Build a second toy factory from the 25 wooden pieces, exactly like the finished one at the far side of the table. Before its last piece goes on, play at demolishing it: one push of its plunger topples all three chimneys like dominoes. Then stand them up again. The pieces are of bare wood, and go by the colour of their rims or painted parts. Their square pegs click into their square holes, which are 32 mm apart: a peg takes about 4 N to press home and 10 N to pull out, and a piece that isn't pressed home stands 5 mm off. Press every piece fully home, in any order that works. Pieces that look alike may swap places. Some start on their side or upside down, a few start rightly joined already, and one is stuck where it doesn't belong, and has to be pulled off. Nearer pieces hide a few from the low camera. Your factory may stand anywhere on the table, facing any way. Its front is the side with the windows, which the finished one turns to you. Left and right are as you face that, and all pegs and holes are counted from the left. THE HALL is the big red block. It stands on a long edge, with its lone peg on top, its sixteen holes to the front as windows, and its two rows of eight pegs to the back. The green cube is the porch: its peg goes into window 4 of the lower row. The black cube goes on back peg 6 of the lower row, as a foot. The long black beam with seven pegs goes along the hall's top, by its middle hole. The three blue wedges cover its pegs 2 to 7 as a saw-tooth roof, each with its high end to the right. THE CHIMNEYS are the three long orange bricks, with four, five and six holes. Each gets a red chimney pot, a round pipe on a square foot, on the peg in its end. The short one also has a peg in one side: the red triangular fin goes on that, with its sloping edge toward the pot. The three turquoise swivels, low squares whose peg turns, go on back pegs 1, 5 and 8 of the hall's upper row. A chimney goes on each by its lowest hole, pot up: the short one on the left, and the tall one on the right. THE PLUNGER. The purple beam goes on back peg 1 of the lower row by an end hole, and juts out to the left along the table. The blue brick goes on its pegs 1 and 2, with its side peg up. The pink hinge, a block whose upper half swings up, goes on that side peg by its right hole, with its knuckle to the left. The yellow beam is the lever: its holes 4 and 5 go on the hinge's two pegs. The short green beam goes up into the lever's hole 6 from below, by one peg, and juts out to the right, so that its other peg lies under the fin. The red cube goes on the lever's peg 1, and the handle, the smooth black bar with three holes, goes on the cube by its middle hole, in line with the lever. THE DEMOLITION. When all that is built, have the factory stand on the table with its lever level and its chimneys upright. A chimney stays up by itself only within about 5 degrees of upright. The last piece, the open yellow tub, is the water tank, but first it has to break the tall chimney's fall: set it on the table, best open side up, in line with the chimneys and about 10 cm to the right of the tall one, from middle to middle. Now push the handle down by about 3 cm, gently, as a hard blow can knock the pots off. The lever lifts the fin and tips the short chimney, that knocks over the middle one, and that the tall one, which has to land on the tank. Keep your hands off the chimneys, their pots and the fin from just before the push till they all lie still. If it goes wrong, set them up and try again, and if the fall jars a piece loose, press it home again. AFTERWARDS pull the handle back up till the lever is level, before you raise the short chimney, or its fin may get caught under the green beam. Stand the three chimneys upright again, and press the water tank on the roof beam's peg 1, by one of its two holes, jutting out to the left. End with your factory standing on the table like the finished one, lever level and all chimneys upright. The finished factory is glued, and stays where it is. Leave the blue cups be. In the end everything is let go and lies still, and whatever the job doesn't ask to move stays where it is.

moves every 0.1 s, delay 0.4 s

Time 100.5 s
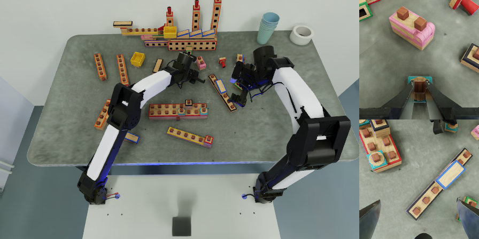C561 R550672379460587530538486591086 L514701425536570561586500449013

L480472478502491499490
L479482476502490499490
L479486475502490498490
L478485475503490498490
L478484476504490498490
